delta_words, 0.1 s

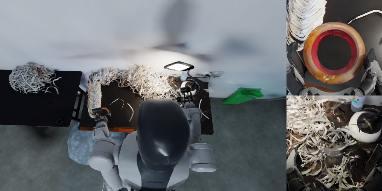R 310 1039 418, -6 58 82, 100 -1 9, 121. L -352 1152 289, -19 64 75, 97 1 24, 109. Camera 1253, -1 93 37, 100 1 0

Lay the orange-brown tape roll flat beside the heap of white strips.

L right 67 down 9 near 9 cw 4 tipright 1 close 40
